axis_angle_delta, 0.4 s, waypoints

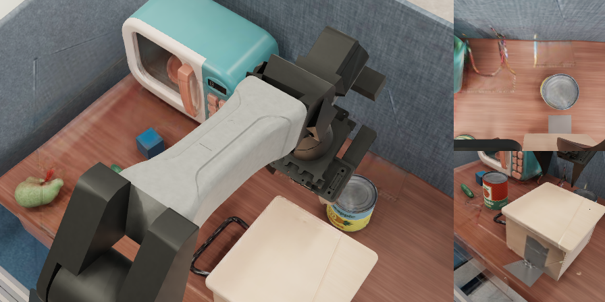R 383 19 114, 40 2 -92, 5 -100 0, 74. Camera -11 -175 849, 43 34 -84, 62 -78 0

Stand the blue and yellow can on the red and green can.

position: 2.8 -3.3 -2.0; rotation: -0.12 -0.41 -0.91 4.9; gripper: 7.4
